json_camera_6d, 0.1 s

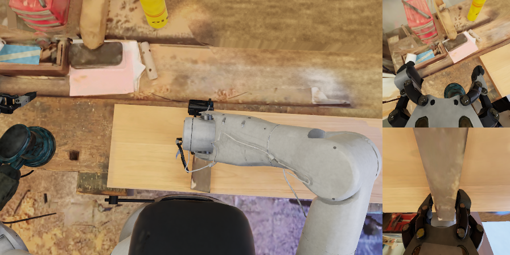R 33 63 1100, 0 17 99, 100 6 -1, 53. L -447 -115 950, 34 -62 71, 90 43 -5, 120. Camera 1194, 0 -17 -99
{"right": {"position": [0.033, 0.063, 1.100], "rotation": [0.063, -0.983, 0.170, 0.998, 0.062, -0.012], "gripper": 0.053}, "left": {"position": [-0.447, -0.115, 0.950], "rotation": [0.273, -0.652, -0.707, 0.901, 0.430, -0.049], "gripper": 0.120}}

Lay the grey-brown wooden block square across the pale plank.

{"right": {"position": [0.033, 0.064, 1.105], "rotation": [0.063, -0.983, 0.170, 0.998, 0.062, -0.012], "gripper": 0.013}, "left": {"position": [-0.447, -0.115, 0.950], "rotation": [0.273, -0.652, -0.707, 0.901, 0.430, -0.049], "gripper": 0.120}}
